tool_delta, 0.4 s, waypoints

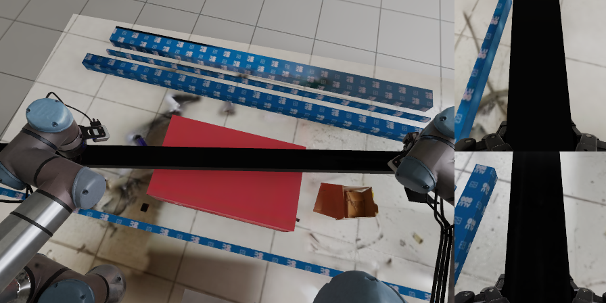R 584 750 222, 30 95 -1, -2 -1 -100, 69. L -475 746 245, -31 95 1, 2 0 100, 68. Camera 938, 0 94 33, 100 0 0

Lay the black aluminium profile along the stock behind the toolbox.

R519459483496500512459 L488660473496500513459
